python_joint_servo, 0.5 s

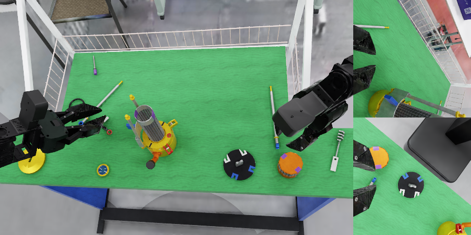R joints -66 -66 82 -85 -7 -24 76, 427 -294 133, -12 31 -94, 78 62 10, 27. L joints -14 62 -34 -124 52 41 -2, 474 154 123, 58 -52 -63, -71 -71 -7, 21. Camera 160 -200 874, 38 19 -91, 10 -98 -16
right.servo_j([-1.144, -1.151, 1.425, -1.476, -0.129, -0.420, 1.320])
right.gripper.move(0.027)
left.servo_j([-0.248, 1.085, -0.601, -2.158, 0.913, 0.709, -0.028])
left.gripper.move(0.021)

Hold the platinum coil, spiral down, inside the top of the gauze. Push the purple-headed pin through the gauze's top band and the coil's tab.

right.servo_j([-1.117, -1.159, 1.410, -1.373, 0.103, -0.759, 1.297])
right.gripper.move(0.026)
left.servo_j([-0.158, 0.950, -0.524, -2.164, 1.046, 0.754, 0.349])
left.gripper.move(0.022)
